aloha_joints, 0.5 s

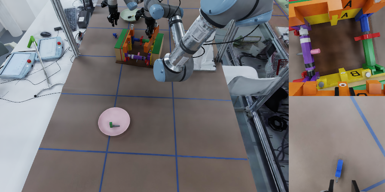R joints 57 -47 69 -76 127 -282, 696 -283 124, 5 8 -100, -54 -84 -10, 34. L joints -29 -145 -100 -71 -113 -51, 381 -15 210, -3 -6 -100, -34 -94 7, 21. Camera 377 1112 1026, 3 -58 -82, -100 -4 0
[-0.507, -2.523, -1.750, -1.240, -1.964, -0.882, 0.24, 0.998, -0.819, 1.196, -1.334, 2.211, -4.920, 0.39]

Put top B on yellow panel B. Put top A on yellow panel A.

[-0.497, -2.516, -1.756, -1.215, -1.936, -0.970, 0.00, 0.988, -0.765, 1.112, -1.362, 2.196, -4.864, 0.39]
